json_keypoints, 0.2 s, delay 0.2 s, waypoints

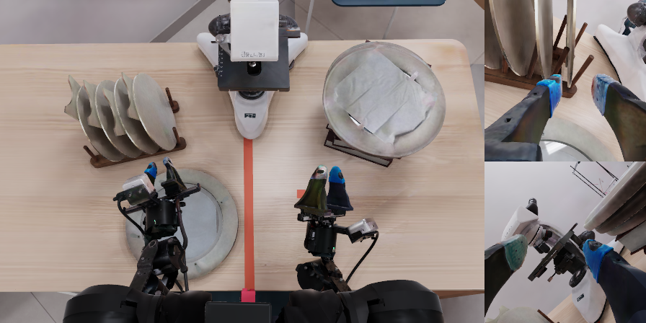R 282 -152 179, 92 -12 38, 24 -61 -76, 51. L 324 173 118, 97 11 -21, 19 -92 36, 26. Camera 7 3 998, 34 1 -94, -2 -100 -1
{"right": {"points": [172.2, -137.8, 133.1, 273.9, -130.1, 205.9, 290.7, -173.7, 151.8]}, "left": {"points": [207.9, 158.7, 143.4, 328.7, 151.4, 126.5, 320.1, 193.6, 110.1]}}

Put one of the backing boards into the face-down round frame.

{"right": {"points": [175.9, -132.0, 138.8, 279.9, -142.7, 207.5, 292.1, -177.9, 146.8]}, "left": {"points": [207.8, 158.0, 142.9, 328.5, 152.0, 126.1, 320.2, 192.8, 110.3]}}
